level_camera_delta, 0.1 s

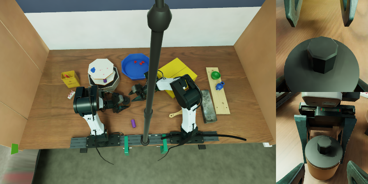R -43 911 448, -84 45 -31, -35 -2 94, 48. L -92 964 431, 86 41 30, 32 0 -95, 58. Camera 992, 0 88 47, 100 0 0

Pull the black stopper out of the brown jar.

R486507493498502498499 L500500500500500500482
